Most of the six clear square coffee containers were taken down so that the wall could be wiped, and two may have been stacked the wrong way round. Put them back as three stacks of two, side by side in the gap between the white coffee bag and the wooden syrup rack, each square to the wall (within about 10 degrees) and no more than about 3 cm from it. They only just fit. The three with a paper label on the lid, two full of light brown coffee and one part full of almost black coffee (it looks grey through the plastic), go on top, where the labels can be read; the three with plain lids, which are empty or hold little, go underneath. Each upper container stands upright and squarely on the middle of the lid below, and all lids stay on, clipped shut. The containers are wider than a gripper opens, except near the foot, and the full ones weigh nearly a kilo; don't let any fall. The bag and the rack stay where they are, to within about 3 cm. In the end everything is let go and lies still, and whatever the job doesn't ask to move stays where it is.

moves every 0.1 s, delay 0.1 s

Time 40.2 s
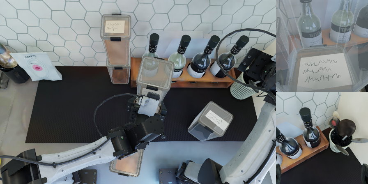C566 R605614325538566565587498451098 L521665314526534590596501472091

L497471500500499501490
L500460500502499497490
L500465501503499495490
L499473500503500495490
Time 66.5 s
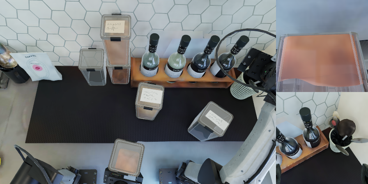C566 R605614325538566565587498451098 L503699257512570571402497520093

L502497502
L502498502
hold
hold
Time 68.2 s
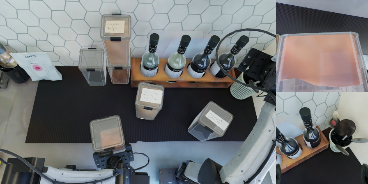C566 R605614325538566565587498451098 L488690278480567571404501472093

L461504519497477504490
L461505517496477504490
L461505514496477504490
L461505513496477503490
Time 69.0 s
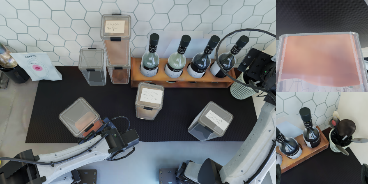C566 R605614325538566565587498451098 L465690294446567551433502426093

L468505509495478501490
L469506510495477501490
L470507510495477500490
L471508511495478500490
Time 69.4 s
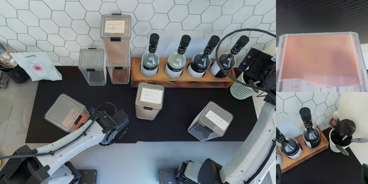C566 R605614325538566565587498451098 L453689299434567534456502410093

L472511512496478499490
L473513514497478498490
L476517515497479498490
L479520516498480497490
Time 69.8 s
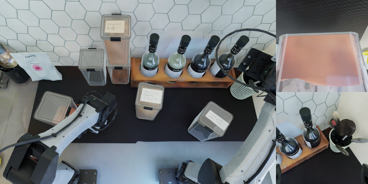C566 R605614325538566565587498451098 L441690305427567515481501402093

L483525514498483497490
L487527511499486497490
L493524506498491497490
L499523503498495497490
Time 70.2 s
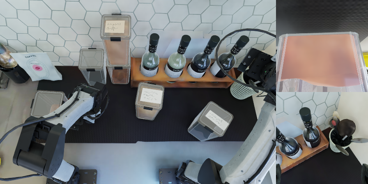C566 R605614325538566565587498451098 L434696310426567502499502400093

L502523501498497497490
L503523500498498497490
L502523497496498497490
L502523493495499497490
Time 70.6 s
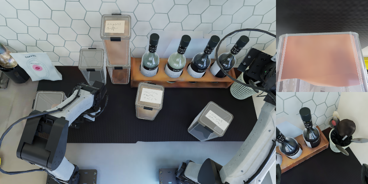C566 R605614325538566565587498451098 L433699312426567502501504400093

L502523490494499498490
L502522489494499498490
L501521488493499498490
L501521487492499498490
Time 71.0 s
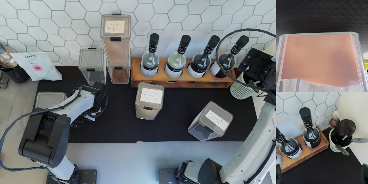C566 R605614325538566565587498451098 L433702313426567502502504400093

L501519487492499498490
L501517487492499498490
L501515488493499498490
L501514488493499498490
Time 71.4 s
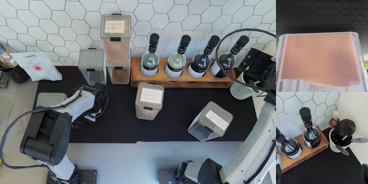C566 R605614325538566565587498451098 L433703313426567501502503400093

L501514488493499498490
L501514487493499498490
L502512489494499498490
L502507493496499498490
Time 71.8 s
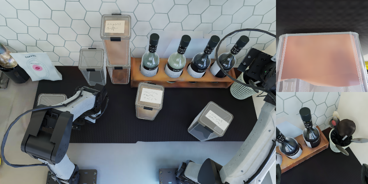C566 R605614325538566565587498451098 L433705311426567499502500400093

L502505496498499498490
L502504496
L502504496
L502504496
L502504496
L502504496
L502504497
L502504497
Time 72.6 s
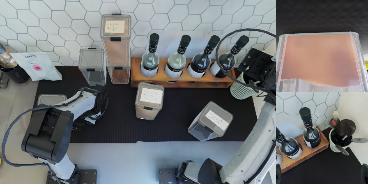C566 R605614325538566565587498451098 L433706310426567498502499400093

L501503498
L501503498
L501503499
L501503499
L501503498
L501503499
L501503499
L501503499
L501503499
L501503499
L501501499
L500500500500500500490
L500500499500500500514
L500500499500500500507
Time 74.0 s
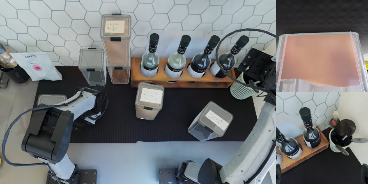C566 R605614325538566565587498451098 L433706310426567497502498400093

L500500500500500500506
L499496503
L499494504
L499494504
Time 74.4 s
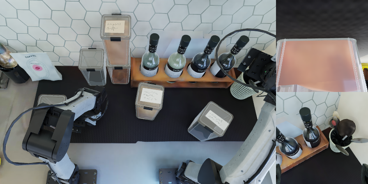C566 R605614325538566565587498451098 L433708309427568495504496400098

L500496506
L500498507
L503498506502500501500
L505498505
L509497505
L513496505
L516496505
L518497504
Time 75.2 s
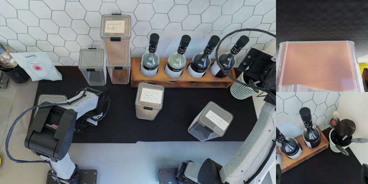C566 R605614325538566565587498451098 L436708309427568495504496400098

L526493501502498500500
L534489498501497500500
L537484504505495495500
L533481509508493491500
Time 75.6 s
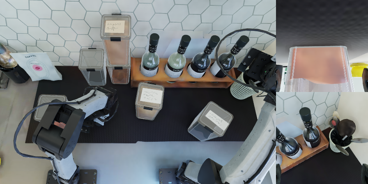C566 R605614325538566565587498451098 L444706309427568496503497400098

L527477514512491487500
L524473517515490484500
R485499504503495499500 L521469516517489483500
R471498508505490498500 L519465514519489483500
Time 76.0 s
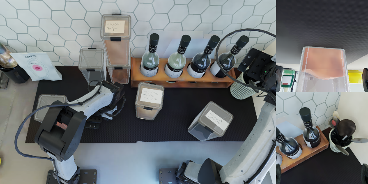C566 R605614325538566565587498451098 L453702312436577496511505401098

R469497508506489497500 L514471511515491487500
R465494508508488497500 L511474509514491488500
R463495508508487497500 L510475509513491489500
R457499509508485497500 L510472509515491488500
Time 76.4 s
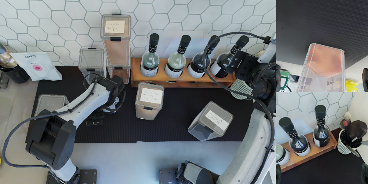C566 R595615326531564571592498461098 L456695313446584500521514403098

R468497508507489498500 L508475510514493490500
R469498506507489498500 L508473510514492490500
R466499507508488498500 L508473510514492489500
R457504506507486498500 L510470511516491488500
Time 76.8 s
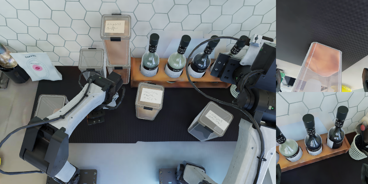C566 R584617328522560577597498474098 L458690314453588504530520407098

R468499505507489499500 L508473510514493490500
R470498505508490499500 L508471509514492490500
R468500505508489499500 L507471509514491490500
R458505505508486499500 L507468509516490488500
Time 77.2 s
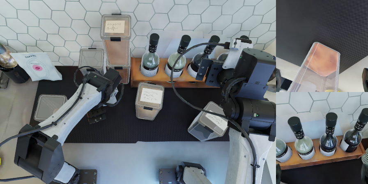C566 R572620329511557582599498488098 L459685314459591507538524411098

R468501504507490499500 L506471509515492490500
R470500504508490499500 L504471508515492490500
R469501504508490500500 L503471508515491490500
R461506503508487500500 L502468508516490488500
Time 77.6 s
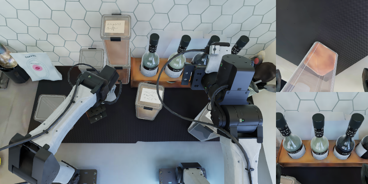C566 R559623330499553584600498503098 L460679313465593512547528416098

R470502503507490500500 L502470509515492490500
R469502502507490500500 L501470508515491490500
R467502502508489501500 L500470507515491490500
R459507500508486501500 L498468507515489489500
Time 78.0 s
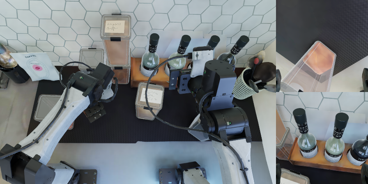C566 R548627330487551585599498516098 L459674313471594516556530423098

R469503501507490501500 L499470507515491490500
R468502501507489501500 L498469507515491489500
R465502500507488502500 L498469506515490489500
R459507498507485502500 L496466506516488488500
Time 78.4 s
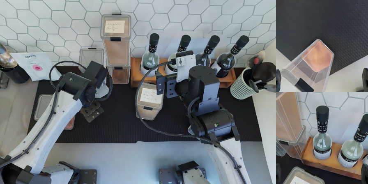C566 R537631330476548584596498529098 L458669311476595520565531431098

R470503499506489501500 L499470508515491491500
R469502499506488502500 L498470507515491491500
R464501498507486503500 L497470506516490490500
R456508496506483503500 L494466506517488489500
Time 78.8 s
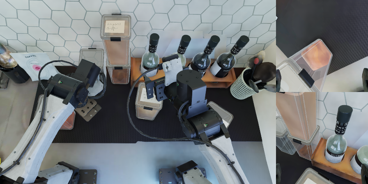C566 R527635329466545582592497540098 L456664310481595524574530439098

R453511495505481502500 L493463506519488488500
R453510496505481502500 L493462506519488488500
R452511496505480503500 L493464506518488488500
R452512495505480503500 L493464506518488488500
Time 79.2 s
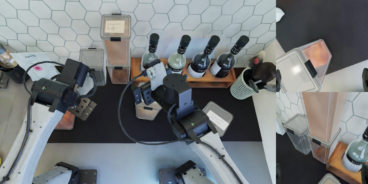C566 R514640328451543576583498555098 L453658309485594531583529452098

R451513493505480503500 L493465506518488489500
R451512492505480503500 L492464505519488489500
R452512490505480504500 L491464505519488489500
R454513490505481504500 L490464506519487489500
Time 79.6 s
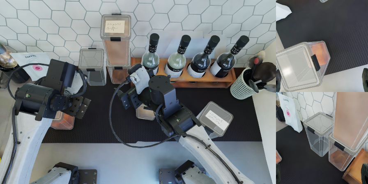C566 R500647326437542565571498570098 L449653307489592537591525466098

R454514489505481504500 L490464507519488489500
R466508491504486504500 L494469508517492492500
R467509490504487504500 L494469507517492492500
R466511488504487504500 L493467507519491492500
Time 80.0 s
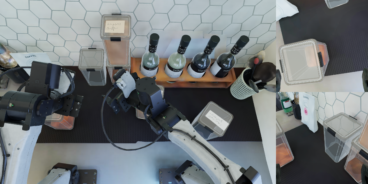C566 R488653324427540555560498580098 L446648306492590543596519479098

R459517486504485503500 L489464507520489491500
R469515489503488502500 L492467509519492493500
R471515488504490503500 L492466510520492494500
R471515486504490504500 L491466510520491494500
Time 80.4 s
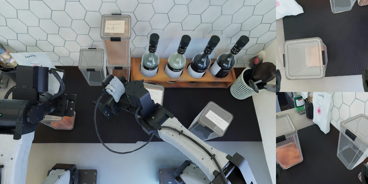C566 R478658321421539547550498586098 L443645304493587548599513490098

R465522483504489504500 L487463509521489493500
R474518487503491503500 L491465510520492495500
R476517487504492504500 L492465510520493495500
R475516486505492506500 L491465509520493496500
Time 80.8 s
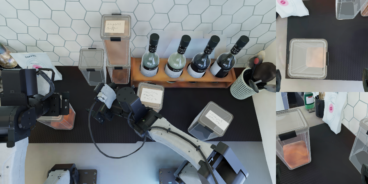C566 R470666317417537540543498590098 L440642303493584553600508501098

R469522482505490506500 L487464508520491495500
R476518486503492504500 L491466509519493497500
R479517487504492505500 L492467509518494499500
R479517486505492508500 L492468508518495500500
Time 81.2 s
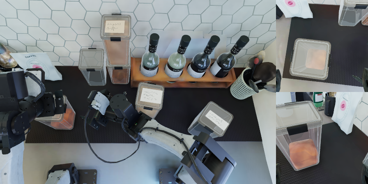C566 R463674313413535535536497593098 L437640302492582557599502511098

R475528482505490508500 L488467507518493500500
R479537483504489506500 L490468508517495501500
R484535489504489507500 L494470509516498502500
R489531493504490508500 L497472511515500502500
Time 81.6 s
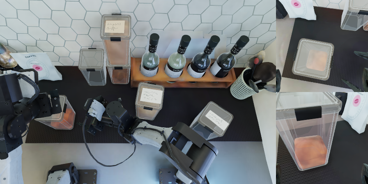C566 R457686309410532528529497596098 L434638301490580560599500517098

R492519494504492508500 L498473511514500503500
R492519496503493506500 L498473510514500503500
R492516500503494506500 L498473510514500503500
R492521503502495504500 L497476509512500503500
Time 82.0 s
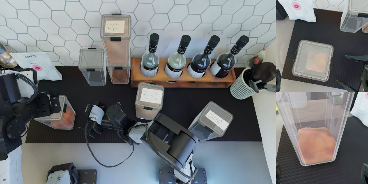C566 R454697307407529522522498597098 L434637301490578562599499517098

R492519505501496503500 L498482508509500502500
R492507505502497504500 L498491507505500501500
R490501504502498504500 L499497505
R489501504502498503500 L499500503
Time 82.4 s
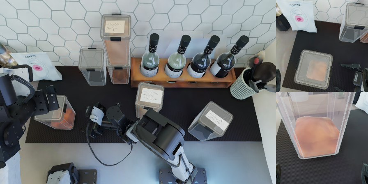C566 R453704308406529519520499598098 L434632303489572569599499517098

R489504503 L499502501
R489507502 L500502501
R491507500500498500500 L500503500
R491507501 L500503500
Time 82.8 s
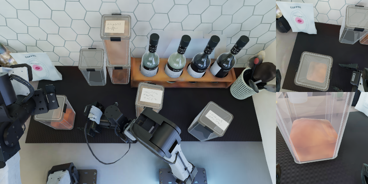C566 R451706310406528519520498598098 L434631303488571570599499517098

R491507500 L500502500
R491509499499498499500 L500502500
R493509497
R495506496
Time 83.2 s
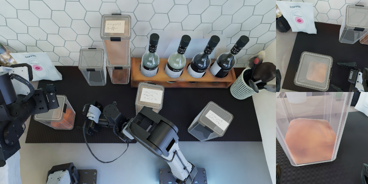C566 R449706311406528519520498598098 L434632304489571569599499517098

R496506496
R497507496
R497507496
R497507496
R497506496
R498505497
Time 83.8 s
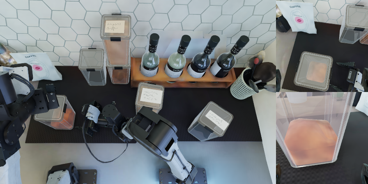C566 R448707311406528519519498598098 L434632304489571569599499517098

R499502498
hold
hold
hold
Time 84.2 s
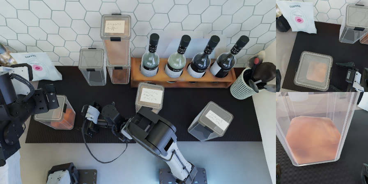C566 R448708310406529517518499598098 L434632304489572569599499517098

R496503498500502500500
R493506496500505500500
R488506496500504500500
R487503499500504500500
R483498505500504501500
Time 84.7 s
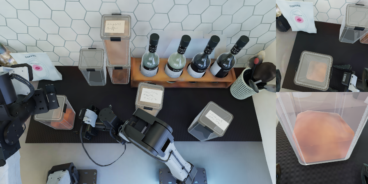C566 R445711306406531516517499599098 L434632304489572569599499517098

R482498507500504501500
R486502507499501500500
R491505507498499499500
R496506508498495498500
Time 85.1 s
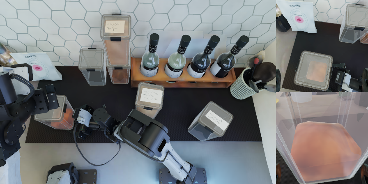C566 R439709307406528516517498599098 L434632304489572569599499517098

R496504507498490498500
R495503505499488499500
R494503503499487499500
R494503500500491499500
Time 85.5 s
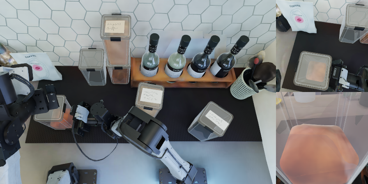C566 R436709309405529509509499600098 L434632304489572569599499517098

R494503499500495499500
R495503499
R494502499
R497502501
